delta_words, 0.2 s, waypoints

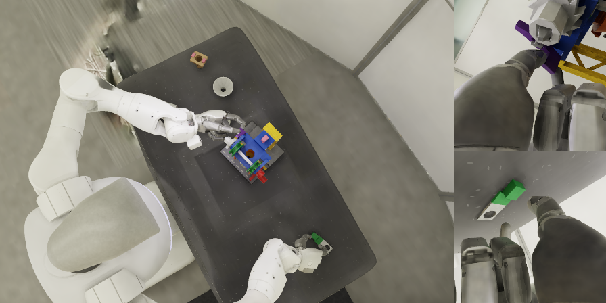R 331 1266 -153, 31 90 31, -74 2 68, 38, tips -51 -74 197, -47 -118 196, -23 -77 97, -4 -81 91, 15 -88 82. L 41 1052 244, 84 -23 -49, 47 75 46, 18, tips -42 84 195, -41 110 194, -21 75 100, -1 76 94, 18 83 84. Camera 1322, 0 99 16, 100 0 0

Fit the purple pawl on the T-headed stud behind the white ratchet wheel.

R right 0 tipaway 0 open 2t500500500i500500500 L right 2 up 1 away 1 tipaway 3 tipright 3 close 18t500500500i500500500
